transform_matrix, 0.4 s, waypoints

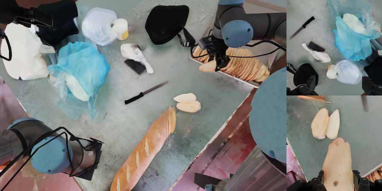R 534 -169 198, -17 -10 -98, 85 49 -20, 58. L 369 424 539, 45 1 -89, -2 100 0, 88. Camera 60 -13 892, 35 19 -92, 22 -97 -11
right matrix: -0.498 0.849 -0.174 0.534 0.867 0.488 -0.101 -0.169 -0.001 -0.201 -0.980 0.198; gripper: 0.058
left matrix: -0.892 -0.022 0.451 0.369 -0.019 1.000 0.011 0.424 -0.451 0.001 -0.892 0.539; gripper: 0.088

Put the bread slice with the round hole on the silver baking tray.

right matrix: -0.655 0.743 -0.141 0.661 0.755 0.653 -0.065 -0.224 0.044 -0.149 -0.988 0.182
